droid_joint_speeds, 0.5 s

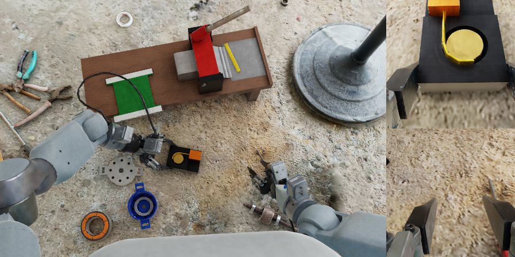R joints -52 34 -51 92 60 15 21, 325 -194 64, 64 33 -69, 35 -93 -11, 46. L joints 24 -67 58 -34 -23 -34 50, 374 53 16, -16 -74 -65, -97 23 -2, 70. Camera 104 7 1197, 29 -2 -96, -5 -100 0

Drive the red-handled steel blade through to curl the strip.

[-0.08, -0.03, -0.04, -0.20, -0.24, 0.34, -0.07, 0.55, 0.00, 0.00, 0.00, 0.00, 0.00, 0.00, 0.00, 0.72]
